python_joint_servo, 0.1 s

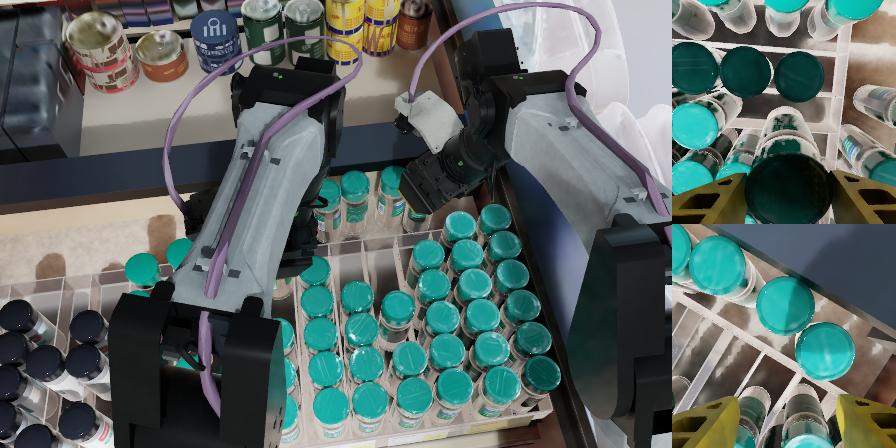R joints 0 132 110 -50 -14 -29, 519 -137 165, 30 24 -92, 54 -84 -5, 51. L joints -19 136 126 -83 -13 -114, 438 72 196, 2 23 -97, 100 8 4, 42. Camera 106 43 801, 50 -7 -86, -14 -99 0
right.servo_j([0.002, 2.306, 1.922, -0.871, -0.241, -0.512])
right.gripper.move(0.051)
left.servo_j([-0.327, 2.369, 2.204, -1.456, -0.232, -1.987])
left.gripper.move(0.042)

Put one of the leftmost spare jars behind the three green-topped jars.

right.servo_j([-0.008, 2.328, 1.940, -0.830, -0.209, -0.497])
right.gripper.move(0.050)
left.servo_j([-0.321, 2.395, 2.227, -1.506, -0.223, -1.989])
left.gripper.move(0.029)
